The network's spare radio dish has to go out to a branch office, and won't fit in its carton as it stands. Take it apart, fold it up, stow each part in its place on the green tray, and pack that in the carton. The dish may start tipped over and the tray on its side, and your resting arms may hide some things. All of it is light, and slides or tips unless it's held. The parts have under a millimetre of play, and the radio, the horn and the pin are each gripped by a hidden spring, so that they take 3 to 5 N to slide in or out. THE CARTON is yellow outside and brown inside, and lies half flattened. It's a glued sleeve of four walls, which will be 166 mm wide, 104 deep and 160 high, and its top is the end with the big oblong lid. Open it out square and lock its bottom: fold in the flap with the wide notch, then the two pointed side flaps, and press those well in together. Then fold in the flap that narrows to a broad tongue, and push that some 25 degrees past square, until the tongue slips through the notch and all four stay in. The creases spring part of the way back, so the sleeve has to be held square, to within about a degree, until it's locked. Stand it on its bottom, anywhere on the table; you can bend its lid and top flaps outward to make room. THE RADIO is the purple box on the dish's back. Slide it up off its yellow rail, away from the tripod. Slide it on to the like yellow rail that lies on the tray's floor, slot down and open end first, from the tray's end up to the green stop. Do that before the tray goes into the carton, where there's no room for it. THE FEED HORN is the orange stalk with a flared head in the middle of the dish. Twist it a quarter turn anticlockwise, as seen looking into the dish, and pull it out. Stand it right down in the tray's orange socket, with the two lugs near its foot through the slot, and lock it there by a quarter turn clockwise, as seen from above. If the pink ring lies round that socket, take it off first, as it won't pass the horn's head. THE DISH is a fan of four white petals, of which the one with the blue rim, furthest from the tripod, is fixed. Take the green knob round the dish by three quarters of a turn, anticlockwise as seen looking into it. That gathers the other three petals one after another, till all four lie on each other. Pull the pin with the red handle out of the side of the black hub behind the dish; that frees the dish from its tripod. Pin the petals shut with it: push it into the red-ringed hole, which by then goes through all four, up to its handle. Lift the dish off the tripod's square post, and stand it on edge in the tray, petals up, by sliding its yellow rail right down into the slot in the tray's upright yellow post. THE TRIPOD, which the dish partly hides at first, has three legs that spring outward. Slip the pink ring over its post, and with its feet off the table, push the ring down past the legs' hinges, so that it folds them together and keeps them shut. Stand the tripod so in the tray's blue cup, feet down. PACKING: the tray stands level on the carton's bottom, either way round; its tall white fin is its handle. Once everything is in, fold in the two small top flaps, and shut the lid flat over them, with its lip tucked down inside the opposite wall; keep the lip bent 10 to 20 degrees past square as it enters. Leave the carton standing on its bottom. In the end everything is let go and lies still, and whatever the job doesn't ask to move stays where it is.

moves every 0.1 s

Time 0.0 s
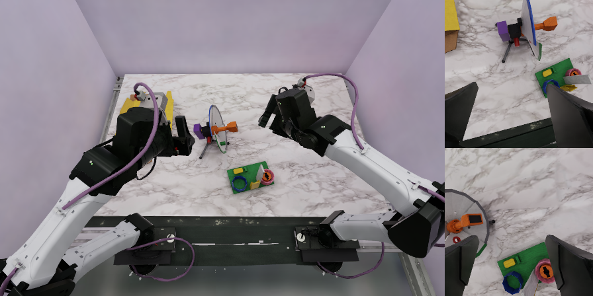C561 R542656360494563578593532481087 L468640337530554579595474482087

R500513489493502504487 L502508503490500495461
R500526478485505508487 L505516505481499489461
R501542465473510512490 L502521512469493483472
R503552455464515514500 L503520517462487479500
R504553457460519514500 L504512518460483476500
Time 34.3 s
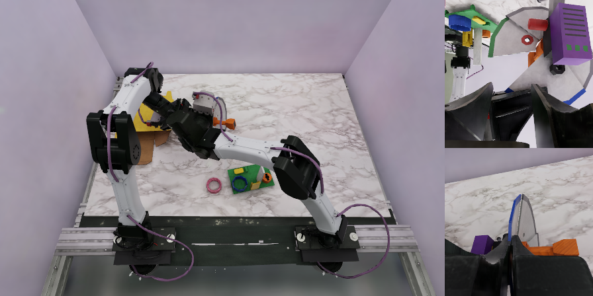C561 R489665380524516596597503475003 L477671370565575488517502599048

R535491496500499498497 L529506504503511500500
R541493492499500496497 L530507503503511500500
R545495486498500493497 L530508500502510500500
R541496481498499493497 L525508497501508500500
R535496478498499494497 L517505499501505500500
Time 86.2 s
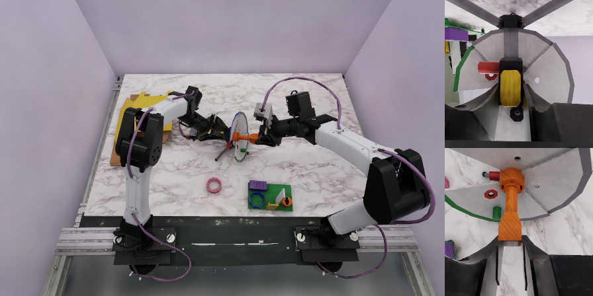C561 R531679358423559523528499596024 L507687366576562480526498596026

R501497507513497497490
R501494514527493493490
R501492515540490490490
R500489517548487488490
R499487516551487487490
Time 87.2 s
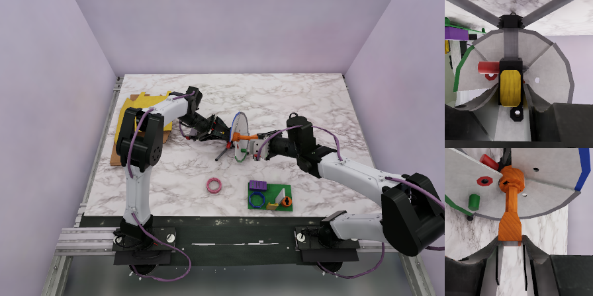C561 R532679358426548548497427568024 L507687366576561480527498596026

R498496502542486488490
R498499500541486488490
R499498501540487487490
R499499502540487487490
R498498503534489489490
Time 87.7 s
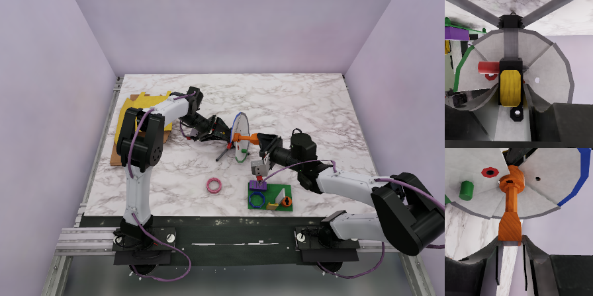C561 R532679358424534556479406528024 L507687365576562479527498596026

R498498503529490491490
R498499502519493493490
R498499502512495496490
R498499500507496497490
R499500501505498499490
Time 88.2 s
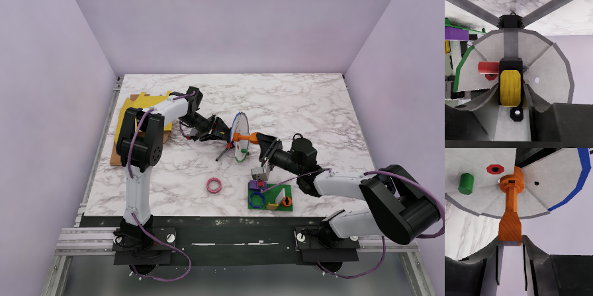C561 R532679358423529557471405510024 L507687366576561480527498596026

R499500501504498499490
R499500501503498500490
hold
hold
hold
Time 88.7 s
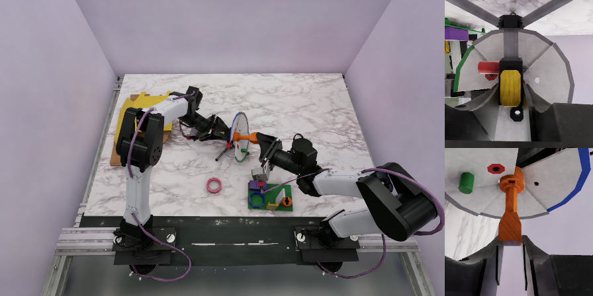C561 R532679358423528557471405507024 L507687366576561480527498596026

hold
R501499499
R503499499
R507498498
R509497496
R511496495
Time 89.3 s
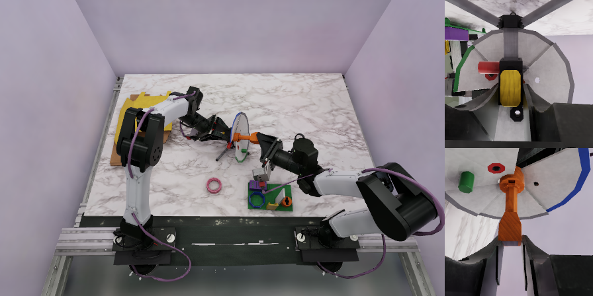C561 R532679358422528556471405506024 L508687365576561479528498596026

R513495495
R511495496 L498500501
R512494497 L496500503
R513494497 L494500505
R512494498 L493500506
